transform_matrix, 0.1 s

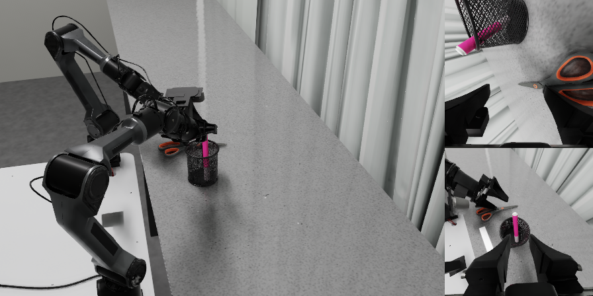R 227 -40 166, 43 59 -68, 87 -47 15, 34. L 245 139 73, 70 -37 -61, -42 48 -78, 99. Camera 26 -1061 808, 21 81 -55, 97 -26 0
right matrix: 0.231 0.871 0.434 0.227 0.660 -0.468 0.588 -0.040 0.715 0.151 -0.683 0.166; gripper: 0.034
left matrix: -0.576 -0.416 0.704 0.245 -0.797 0.475 -0.372 0.139 -0.180 -0.775 -0.605 0.073; gripper: 0.099

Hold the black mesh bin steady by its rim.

right matrix: 0.305 0.892 0.334 0.235 0.782 -0.434 0.446 -0.018 0.543 0.125 -0.830 0.151; gripper: 0.033
left matrix: -0.584 -0.385 0.715 0.242 -0.812 0.271 -0.517 0.120 0.006 -0.882 -0.471 0.098; gripper: 0.100
